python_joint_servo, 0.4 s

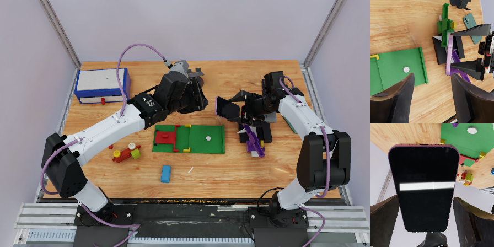R joints 5 90 67 -42 -32 101, 347 -151 168, 30 56 -77, -94 7 -32, 70. L joints -47 89 80 -22 -9 -42, 321 -29 255, 68 -51 -53, -22 -83 51, 45. Camera -196 -4 958, 52 2 -85, 1 -100 -2
right.servo_j([0.091, 1.570, 1.168, -0.732, -0.553, 1.765])
right.gripper.move(0.070)
left.servo_j([-0.815, 1.560, 1.391, -0.392, -0.153, -0.734])
left.gripper.move(0.045)

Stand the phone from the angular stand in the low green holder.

right.servo_j([0.104, 1.549, 1.165, -0.750, -0.630, 1.768])
right.gripper.move(0.030)
left.servo_j([-0.835, 1.612, 1.460, -0.376, -0.128, -0.757])
left.gripper.move(0.044)
